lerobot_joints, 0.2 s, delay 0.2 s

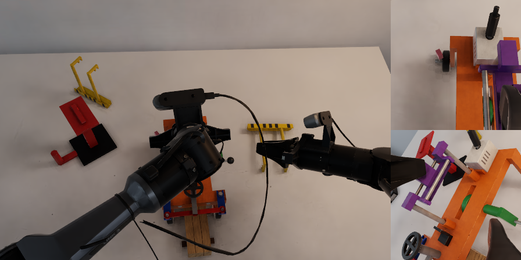R joints -3 93 -51 88 61 -77, 369 -128 184, 42 82 -38, 49 -56 -67, 22. L joints -52 105 -98 37 64 -63, 390 29 216, 64 5 -77, 8 -100 1, 10. Camera 15 26 813, 54 -2 -84, -3 -100 0
{"right_j1.pos": -2.8, "right_j2.pos": 92.9, "right_j3.pos": -51.3, "right_j4.pos": 88.1, "right_j5.pos": 60.7, "right_j6.pos": -77.3, "right_grip.pos": 22, "left_j1.pos": -52.4, "left_j2.pos": 105.4, "left_j3.pos": -97.9, "left_j4.pos": 36.7, "left_j5.pos": 64.0, "left_j6.pos": -63.5, "left_grip.pos": 10}

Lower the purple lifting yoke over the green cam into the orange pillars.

{"right_j1.pos": -2.8, "right_j2.pos": 92.9, "right_j3.pos": -51.3, "right_j4.pos": 88.2, "right_j5.pos": 60.7, "right_j6.pos": -77.3, "right_grip.pos": 22, "left_j1.pos": -52.2, "left_j2.pos": 105.6, "left_j3.pos": -95.6, "left_j4.pos": 37.4, "left_j5.pos": 61.9, "left_j6.pos": -65.0, "left_grip.pos": 8}
